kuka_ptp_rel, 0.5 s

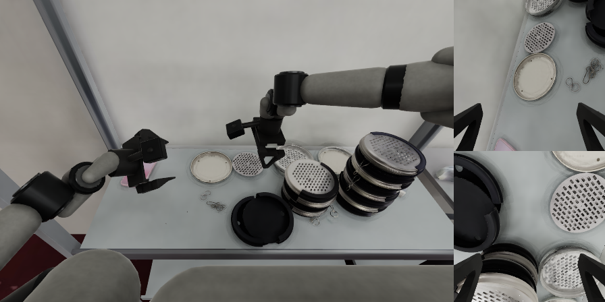R joints -72 25 -80 -87 11 45 -59, 512 -52 162, -1 4 -100, 100 9 0, 89. L joints 43 70 44 -142 20 0 -44, 443 201 203, 55 -65 -53, -80 -24 -55, 89. Torso joints 709. Base. Camera 65 63 618, 71 -2 -71, -1 -100 2

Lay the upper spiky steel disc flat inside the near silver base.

SET_base({forward 23.1, left 7.3, turn_left -0.10})
